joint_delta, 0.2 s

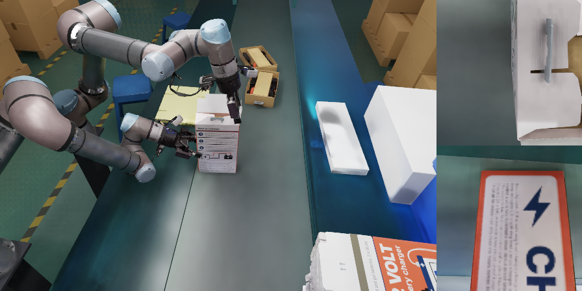R joints 131 -41 95 -203 -122 18, 606 211 111, 90 8 -42, -9 100 0, 69. L joints 69 -63 62 -102 -83 -26, 751 185 330, 27 2 -96, -10 100 0, 87. Camera 789 -594 961, -10 70 -71, 99 14 0

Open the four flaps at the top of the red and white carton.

R499501499503498499459 L507519474517493505462
